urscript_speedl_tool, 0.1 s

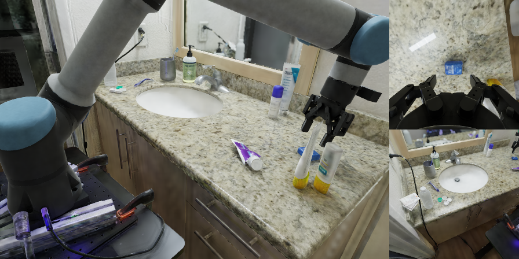R 336 313 580, -23 97 -5, 20 0 -98, 75. Camera 379, 1 47 89, 100 -3 0

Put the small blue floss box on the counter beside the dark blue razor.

speedl(in_tool([0.013, 0.001, 0.034, 0.00, 0.00, 0.00]), a=5)
rq_move(29)
